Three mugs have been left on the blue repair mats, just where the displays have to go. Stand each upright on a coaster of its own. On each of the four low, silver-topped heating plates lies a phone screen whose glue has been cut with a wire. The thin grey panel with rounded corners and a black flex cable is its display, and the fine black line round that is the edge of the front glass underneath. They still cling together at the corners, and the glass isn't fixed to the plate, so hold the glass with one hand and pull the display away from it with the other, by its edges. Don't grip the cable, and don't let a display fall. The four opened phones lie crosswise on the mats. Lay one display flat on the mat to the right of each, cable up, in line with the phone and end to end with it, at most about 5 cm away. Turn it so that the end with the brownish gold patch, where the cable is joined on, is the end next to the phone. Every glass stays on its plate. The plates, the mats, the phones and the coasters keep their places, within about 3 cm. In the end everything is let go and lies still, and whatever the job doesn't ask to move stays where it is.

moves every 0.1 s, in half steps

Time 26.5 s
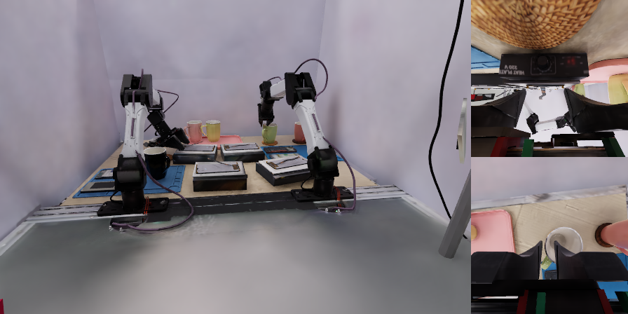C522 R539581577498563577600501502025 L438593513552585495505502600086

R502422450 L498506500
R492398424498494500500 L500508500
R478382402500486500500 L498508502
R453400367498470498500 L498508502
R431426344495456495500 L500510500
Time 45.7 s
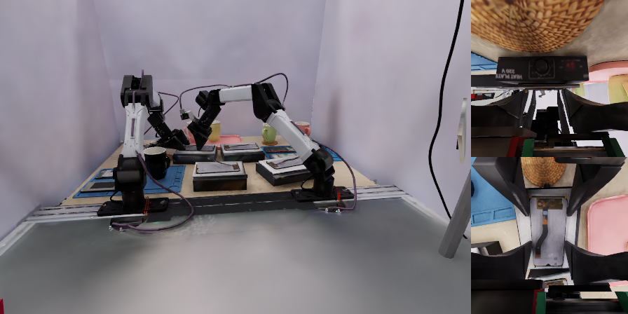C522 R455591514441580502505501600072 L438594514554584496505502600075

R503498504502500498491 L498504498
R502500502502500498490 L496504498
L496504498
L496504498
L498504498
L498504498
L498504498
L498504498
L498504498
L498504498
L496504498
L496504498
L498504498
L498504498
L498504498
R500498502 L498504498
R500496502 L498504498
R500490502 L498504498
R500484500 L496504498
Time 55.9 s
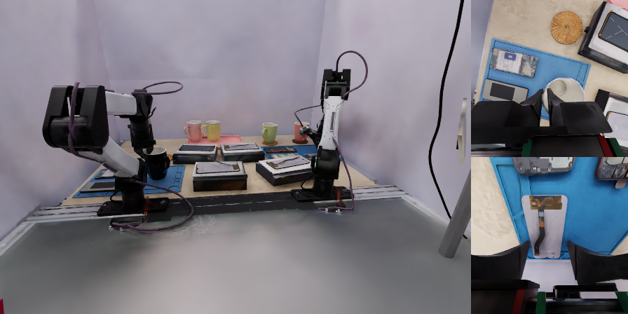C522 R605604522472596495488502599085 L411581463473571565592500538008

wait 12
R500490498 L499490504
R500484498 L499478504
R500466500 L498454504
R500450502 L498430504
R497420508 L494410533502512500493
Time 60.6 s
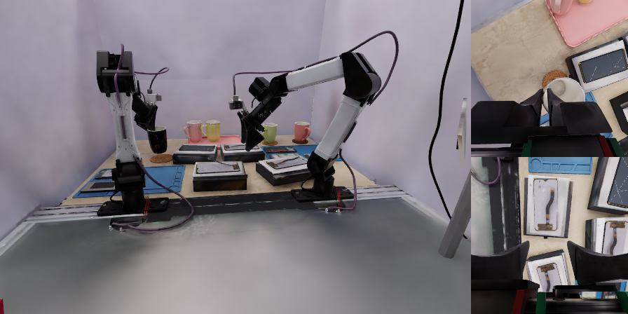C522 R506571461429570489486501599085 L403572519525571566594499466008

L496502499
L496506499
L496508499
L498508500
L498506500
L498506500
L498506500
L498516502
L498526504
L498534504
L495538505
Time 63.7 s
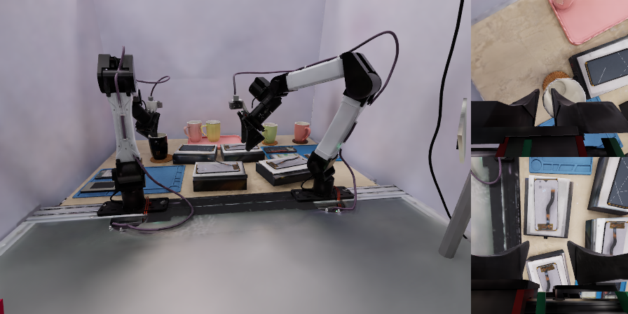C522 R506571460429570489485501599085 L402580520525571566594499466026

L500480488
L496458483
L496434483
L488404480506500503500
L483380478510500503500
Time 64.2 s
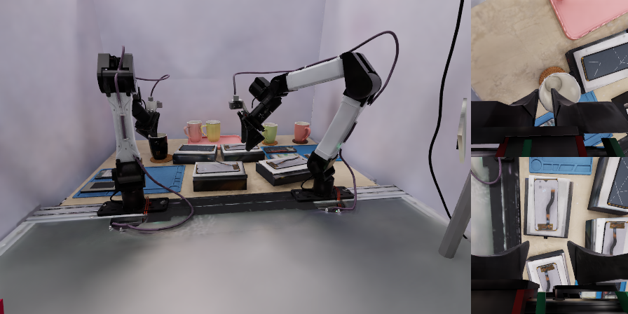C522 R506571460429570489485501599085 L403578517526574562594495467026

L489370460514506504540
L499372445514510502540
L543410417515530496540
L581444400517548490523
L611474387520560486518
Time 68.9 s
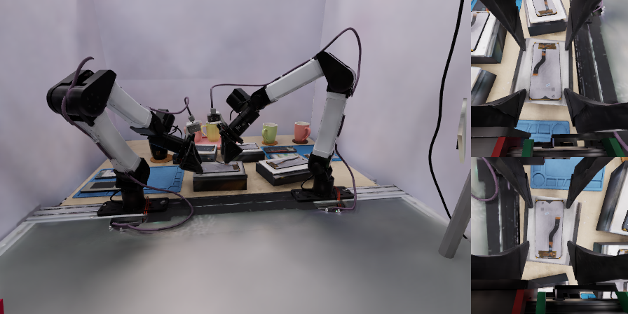C522 R487582455430570486483503599085 L470587453589543515518499402085

R495518505506506501500 L504510501
R497512506504504501500 L504510501
R497512506504504499500 L504508499
R499512504 L502510498
R499512504 L502512496
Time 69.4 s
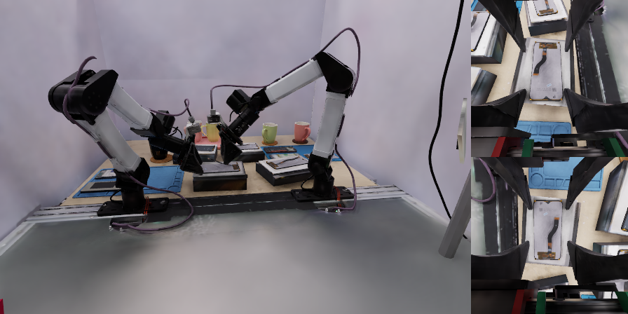C522 R487583456429570487484502599085 L470588453589543516518500402085

R500510502 L502510496
R500508502 L501510494
R500504502 L501512492
R500502502 L501512492
L501510492
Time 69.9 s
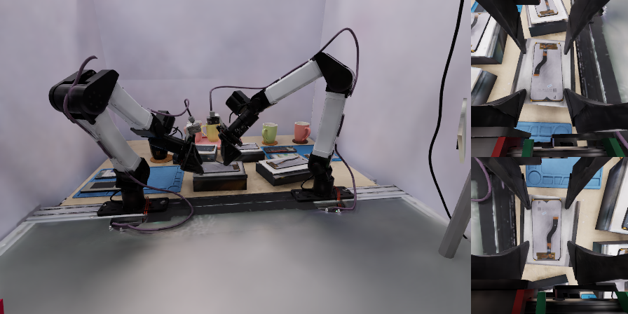C522 R486584456430570489485501599085 L470588454589542516518500402085

L499510492
L499510494
L497510494
L497510494496500503477
L497510494496498503477
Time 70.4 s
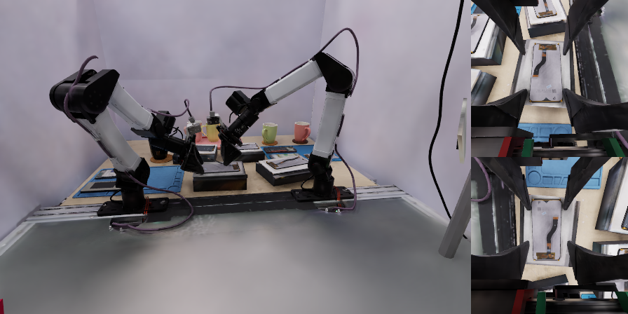C522 R486584456430570489485501599085 L471588453590542515517500401078

L497510496498498504482
L495510495498498504488
L495510495496498503488
L497510496496498503488
L497510496
L497510496
L497510496
L497508496
L497510496
L497510496
L497510496
L497510496
L497510496
L497508496
L497510496
L497510496
L497510496
L497510496
L497508496
R498504498 L496506498
R496508498500502500500 L498504500
R493518495 L498504500
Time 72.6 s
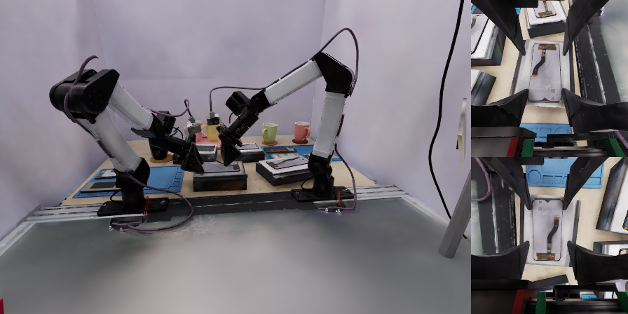C522 R487585456430571489485501599085 L471588453590542515516500401075

R489524495500506502500 L498504500
R486520500502506502500 L498504500
R487512506503506504500 L498504500
R486502514505506505500 L498504500
R490500515505506505500 L498504500
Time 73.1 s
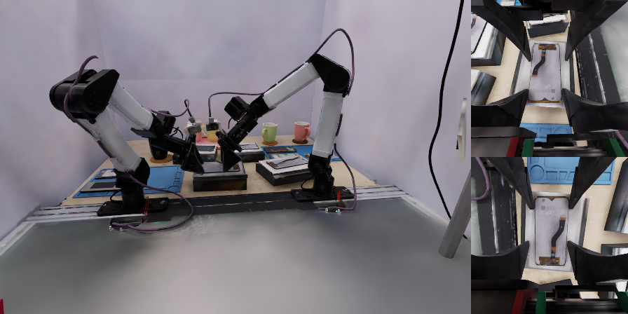C522 R486589454431571488485503599085 L471588453590542515516500401075

R490500513505506505500 L498504500
R492502513506506503500 L498504500
R495502511506504503500 L498504500
R495502511506504503500 L498504500
R495500511506504503500 L498504500
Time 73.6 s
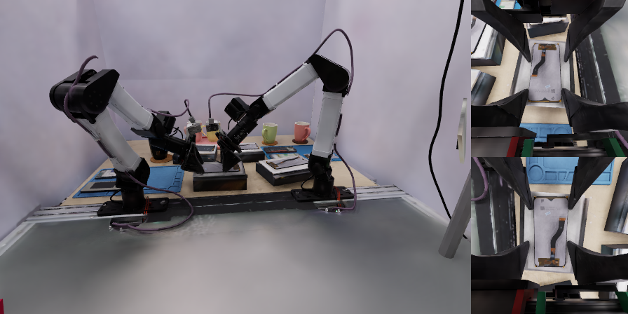C522 R486590454430571488486503599085 L471588453590542515516500401075

R495500511506504503500 L498504500
R495498511506504503500 L498504500
R495500511504504502500 L498504500
R495500509 L498504500
R497500508 L498504500
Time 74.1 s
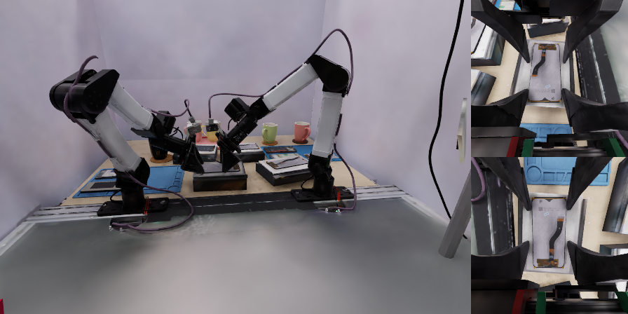C522 R485590455429570490487501599085 L471588453590542515516500401075

R497500506 L498504500
L498504500
L498504500
L498504500
L498504500
L498504500
L498504500
L498504500
L498504500
L498504500
L498504500
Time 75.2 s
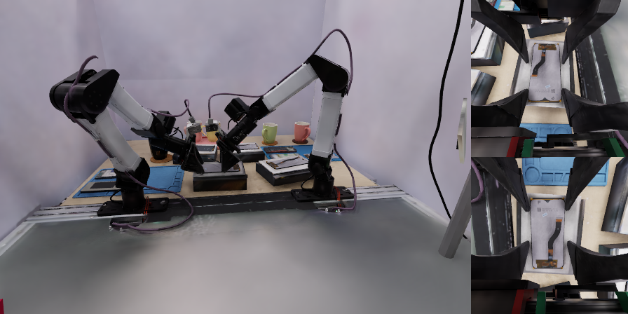C522 R485590456429570491487501599085 L471588453590542515516500401075

R500498500500500500477 L498504500
R500498498500500500477 L498504500
R500498498500500500482 L498504500
R502500502502500498490 L498504498
R502500502502500498490 L498504498
R502500502502500498490 L498504498
L498504500
L498504498
L498504498
L498504500
L498504498
L498504498
L498504498
L498504498
L498504498
L498504498
L498504498
L498504498
L498504500
R502496500 L498504500
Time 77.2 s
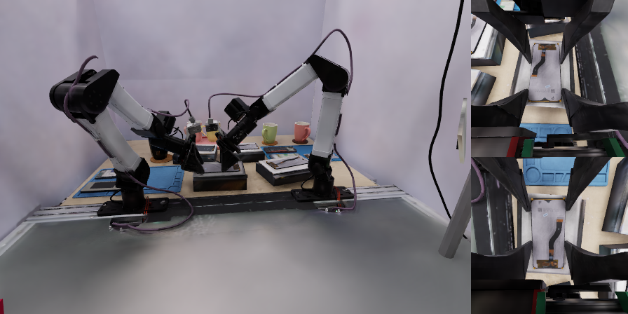C522 R485590455429570490487501599072 L471588453590542515516500401075

R500494500 L498504500
R500488500 L498504500
R500482500 L498504500
R500476500 L498504500
R498472502 L496504499
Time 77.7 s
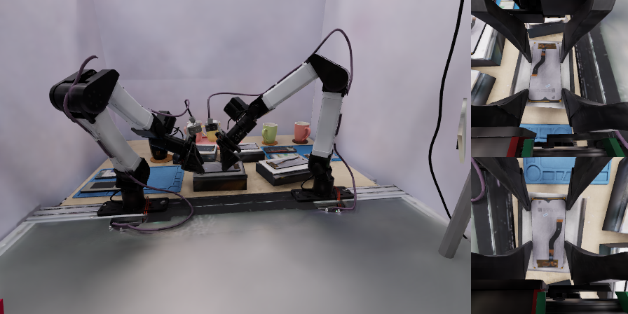C522 R485589455431572490487502599072 L471588453590542515516500401075

R506460501 L496504499496496503490
R516448500 L496504499
R534424498501500506490 L496502501
R543400495501500510490 L496502501
R561396512498516512490 L498500502
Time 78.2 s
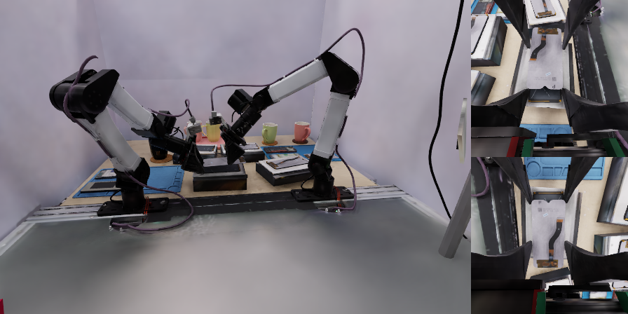C522 R492581455433574493489499599072 L471588453590542514516500401075

R575406530496534512490 L498496504
R591438564495564509490 L498496504498498502514
R599464589493588507490 L498494504498498502512
R603484608493606507490 L498492504498498502511
R609498613491614505490 L497488506
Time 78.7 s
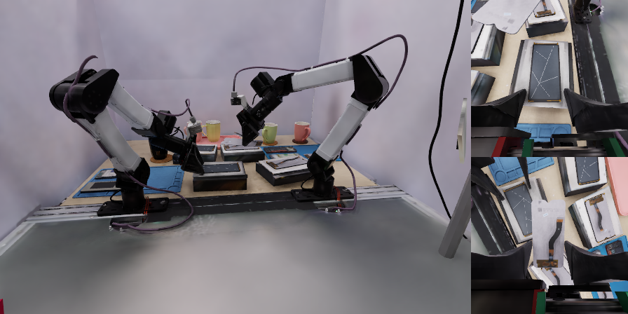C522 R510569470434571525532497595072 L471588453589543514516499401085

R610502615491618507490 L497484508
R610500619495620507490 L499480510
R612500619497620510490 L499474508
R612498619501622510490 L501468508
R613502621503622510490 L501452508
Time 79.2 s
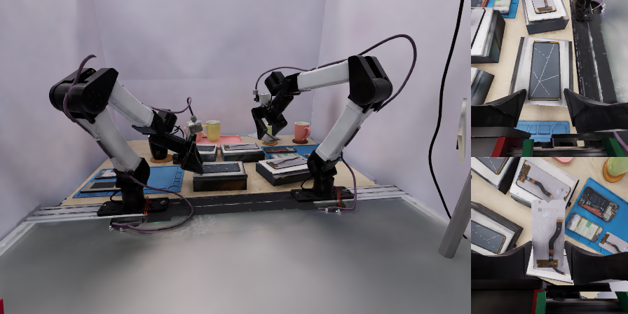C522 R532571490467574559586497551072 L470588453588546514517497401085

R613502625505622511490 L501436508503498494500
R616502632513624512490 L499410508507500493500
R622504637517624510490 L498384512511502489500
R628514635521624511490 L504370531516502488500
R632522636523624509490 L507370543516504486500
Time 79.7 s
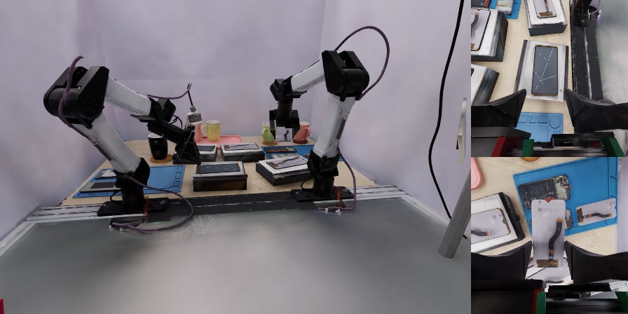C522 R553577507512577563599493489072 L469579452586550513519493402085

R634526634525624507490 L523404572514506486500
R634528632526626503490 L534434597512506485500
R635530628526624501490 L546456617514506486500
R640534617524624499490 L552454630520506482500
R635536596521618497490 L558440643531506480500
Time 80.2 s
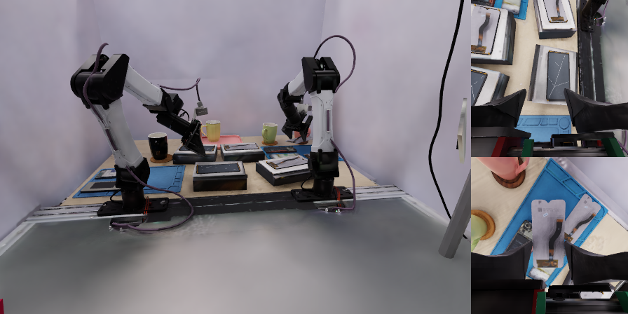C522 R579587534556573539562495422072 L472577467584553510520486403085

R629538579515612496490 L559434651533506480500
R604542556511590495490 L561436651531506480500
R582544535507570495490 L562438649529506481500
R559550512503544494490 L560440645529506481500
R543548508503528494490 L560440643527504481500
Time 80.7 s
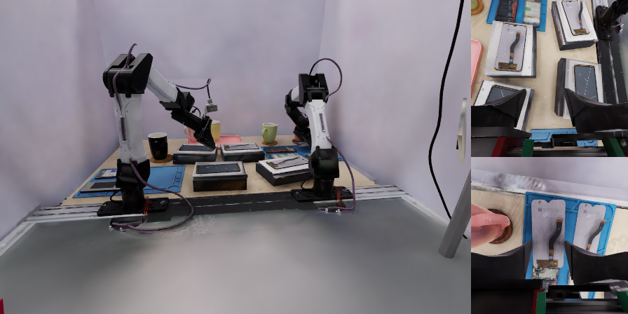C522 R594597546569572513522497403072 L479578490585552510519489402085

R531530506505516495490 L561440641527504481500
R525514507507512495490 L561440641525504481500
R521498509509510495490 L556450628523506481500
R519494510511510495490 L554460614520506482500
R519494510509508495490 L543472576518506484500
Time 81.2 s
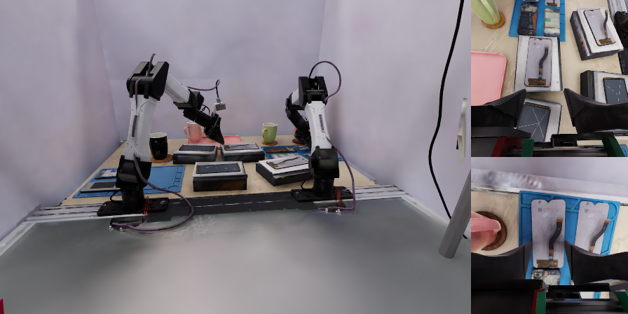C522 R595601545569572510520495402072 L486580510585551512518493402085

R519494508509508495490 L538478549516506484500
R517496508509508495490 L532480530516504484500
R513498506506506497490 L532478532520504482500
R507500505 L530484532521504480500
R501502504 L529494528518504482500
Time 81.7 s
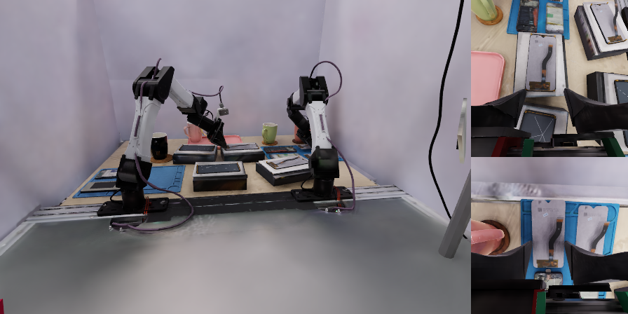C522 R598600546571570510516499401072 L489586513585551511518492402085

L525484525518504482500
L523474523516504484500
L522468519514504484500
L520468519512504485500
L518468516512504485500
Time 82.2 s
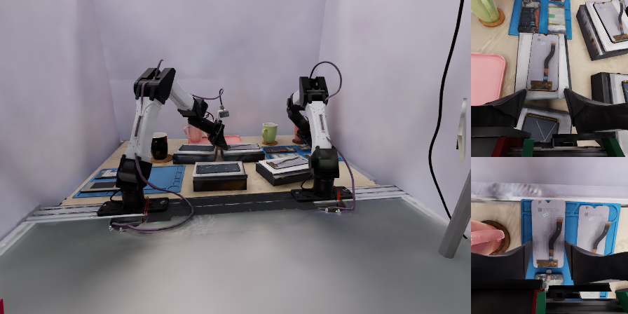C522 R598600547571569510515499401072 L490588515586550513518495402085

L518468516510504485500
L516468514510504487500
L517468512510504487500
L513470510509504489500
L511474507509504491500
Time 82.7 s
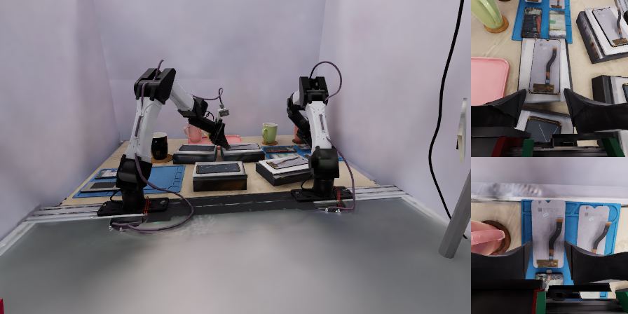C522 R598600547571569511515499401072 L491586516588546514517496402085

L505480505507504495500
L504486502
L500490502
L500492502
L498492504
L498492504
L498492504
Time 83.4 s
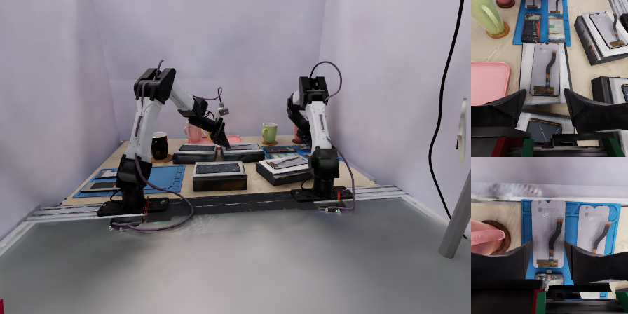C522 R598600547571569511515499401072 L492585516589544513516497401085

L498494504
L498496502
hold
hold
hold
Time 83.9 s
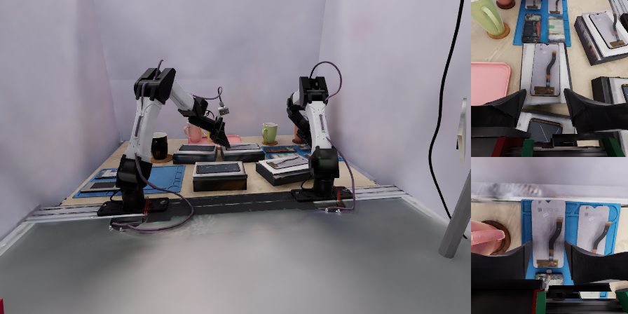C522 R598600547571569511515499401072 L492584516589544513516498401085

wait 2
R499502496 L502498502
R499506494 L504500501
R499510496 L510502501500502500500
R499514496 L514504502
R499516496 L518506500500504500500
R501518494 L520516499
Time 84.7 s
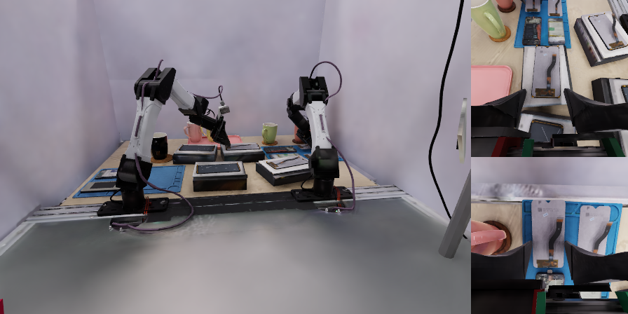C522 R598600547571569511515500401072 L493583517589543513515499401085

R499520492 L517522496
R499520492 L510524497
R499520490496500501514 L506526499
R500520488496500501514 L504528501
R500520488494500501513 L504528501
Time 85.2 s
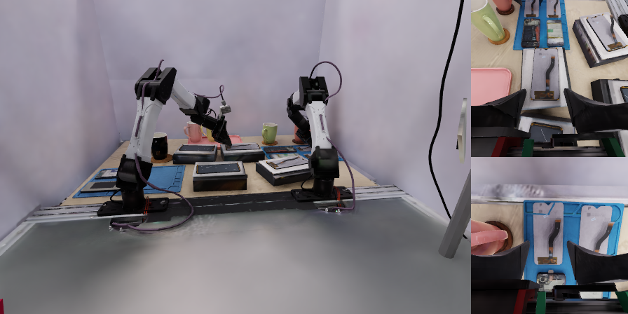C522 R598600548571569512515501401084 L495582516589543512514500401085

R498520488 L504528501
R498510488 L504526501
R499500490 L504520501
R499480492 L504508502
R497462492
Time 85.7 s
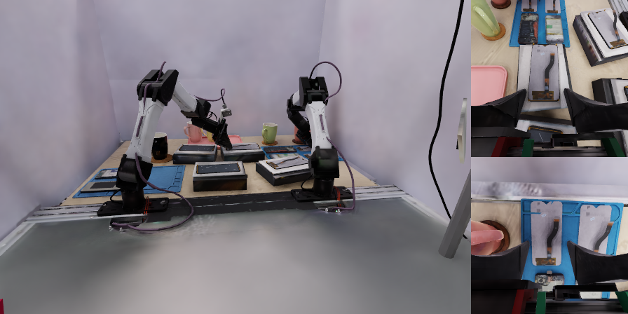C522 R598601546571570510515499401085 L495586516589544511513497401085

R494432487 L499498504
R490404487
R478388483504490501500
R469378478506482501500
R442382478510452501500 L498502500
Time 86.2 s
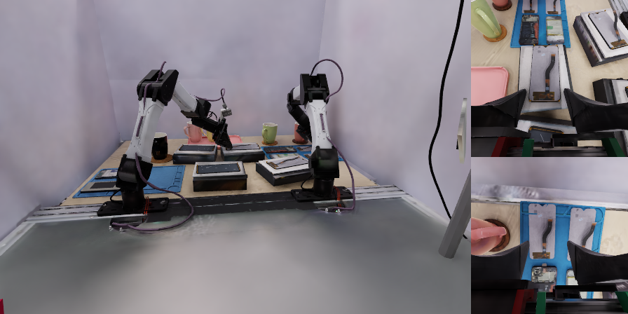C522 R597592543571570511519496402085 L495586517589544511513498401085

R416400477508424503500
R396426481506398503500 L498506500
R385436503509384505500 L498508500
R381440517513378506500 L498510500
R378438521515374508500 L498512500
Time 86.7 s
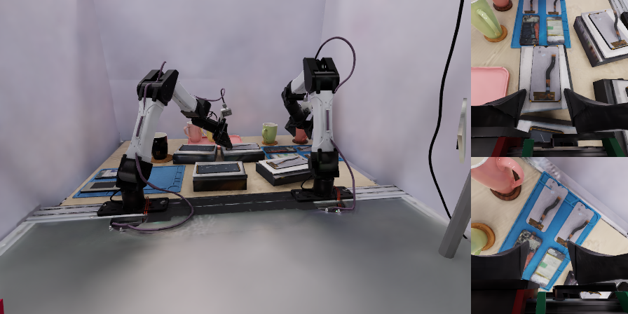C522 R581584534553573543568493427085 L496586517589543511513499401085

R378438521515372508500 L498516498
R375438516517370508500 L499520496
R376442510517368508500 L497522496
R373446502515366508500 L497522496
R373448498515364508500 L497524494
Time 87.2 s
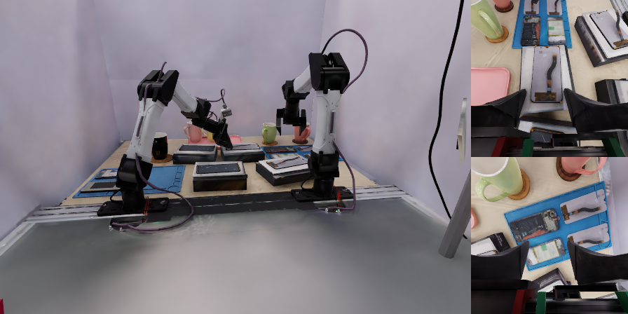C522 R566580532514575564598497482085 L496586518590543512513500401085

R374450492515364508500 L497524492
R377454484517364510500 L495522491
R380456477515364510500 L495522491
R385456469515364512500 L495522489
R389456468513364512500 L495522489
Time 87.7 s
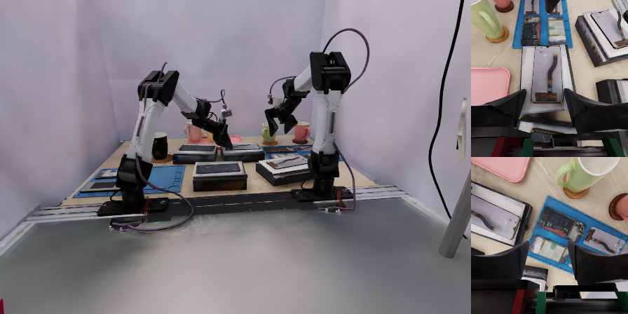C522 R550579528466576556585500552085 L496587518590543512513500401085

R393460470512364514500 L495522489
R396472462508364513500 L495518491
R397480453504364513500 L497512494
R396484444502364514500 L497508496
R395488442502388516500 L497508496498502502477
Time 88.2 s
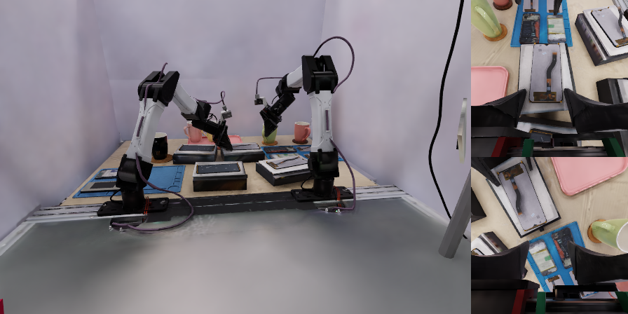C522 R534578527436575514520500598085 L496588517590543512513500401083

R399494439500414518500 L497508494496502501477
R403502441498448518500 L497508494496502501482
R403502457500470518500 L497508494496502501488
R402508475502484518500 L499508494496502501488
R406520482500492518500 L499508494496502501488
